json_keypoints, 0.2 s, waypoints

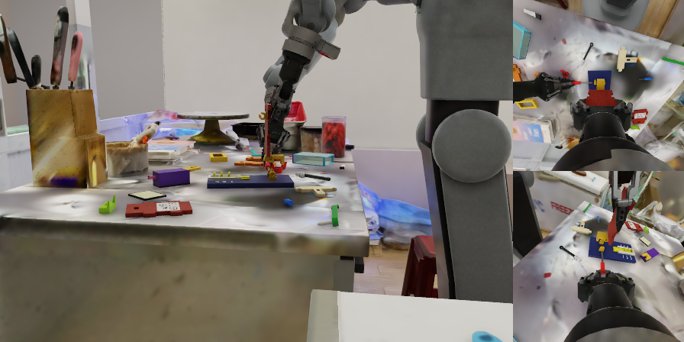R 440 -132 28, 4 66 -75, 94 22 25, 14. L 422 -20 130, 34 9 -94, -23 97 1, 87. Camera 256 1110 236, 17 -97 -18, -99 -17 0
{"right": {"points": [434.8, -211.3, 117.6, 424.1, -135.5, 23.8, 455.7, -128.0, 32.2]}, "left": {"points": [381.3, -30.6, 242.6, 409.5, 32.3, 130.7, 434.6, -71.9, 129.8]}}

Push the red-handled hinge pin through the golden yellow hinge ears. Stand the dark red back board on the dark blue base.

{"right": {"points": [434.3, -211.5, 117.6, 430.0, -134.0, 25.6, 448.9, -129.5, 30.6]}, "left": {"points": [381.8, -31.1, 236.7, 413.7, 11.6, 124.1, 430.1, -52.9, 124.0]}}
